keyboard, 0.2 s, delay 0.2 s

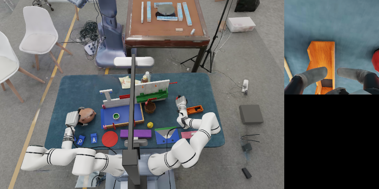R 331 1228 624, 35 94 -2, -20 9 98, 15, tips 3 99 118, -12 115 148, -15 79 83, -30 81 74, -49 81 77. L -412 1098 485, 63 64 44, -26 -36 89, 102, tips 11 64 143, 22 157 146, 27 71 84, 38 80 72, 51 86 60. Camera 1290, 0 85 52, 100 0 0

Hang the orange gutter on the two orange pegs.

R> d3 f13 z7
